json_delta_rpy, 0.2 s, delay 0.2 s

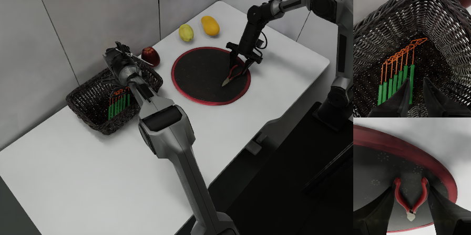R 354 -262 20, -5 34 -94, -99 -12 1, 47. L 533 126 98, 29 -23 -93, -59 -81 2, 17. Camera -14 451 839, 38 -39 -84, -71 -71 1

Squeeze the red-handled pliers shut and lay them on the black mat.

{"right": {"grip": 0.04}, "left": {"position": {"x": -21.7, "y": 0.3, "z": 16.6}, "grip": 0.16}}
